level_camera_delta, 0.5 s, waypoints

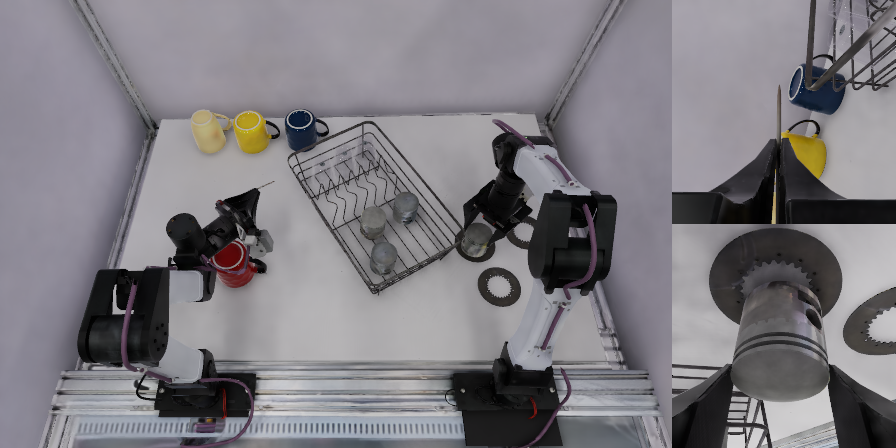R 303 884 490, -1 100 -6, 65 -4 -76, 59. L -198 776 533, 72 0 69, 26 93 -27, 2. Camera 954, -3 86 51, 100 3 0

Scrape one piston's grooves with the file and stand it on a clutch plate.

R501489502504500500459 L500500500500500500498
